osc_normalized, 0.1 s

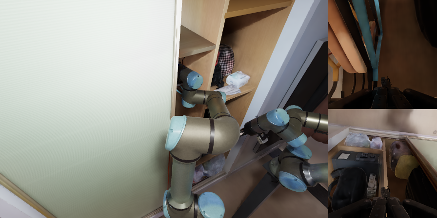R 239 -72 1230, 47 4 -88, -10 99 0, 0. L 720 138 1512, 99 1 -16, -1 100 0, 0. Camera -155 615 2063, 64 -34 -69, -47 -88 0

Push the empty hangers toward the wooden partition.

[0.000, 0.000, 0.000, 0.000, 0.000, 0.000, 1.00, -0.002, -0.037, 0.000, 0.000, 0.000, 0.000, 1.00]
